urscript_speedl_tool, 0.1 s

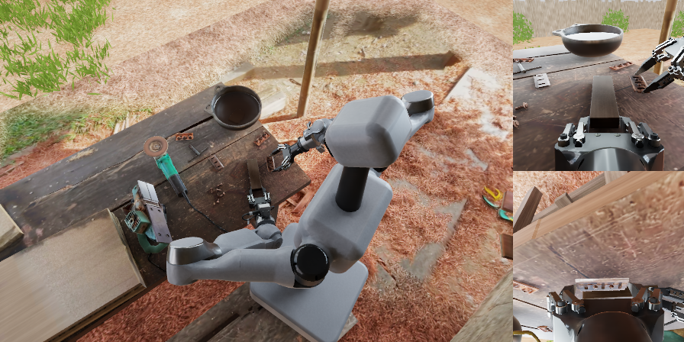R 74 1202 755, -72 69 -9, 11 -1 -99, 83. L 7 1216 637, -14 40 90, 99 0 15, 46. Camera 1228, 0 86 51, 100 -1 0

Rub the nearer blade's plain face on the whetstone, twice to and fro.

speedl(in_tool([0.017, -0.011, -0.001, 0.00, 0.00, 0.00]), a=5) # right
rq_move(46) # right
speedl(in_tool([0.000, 0.000, 0.000, 0.00, 0.00, 0.00]), a=5) # left
rq_move(253) # left
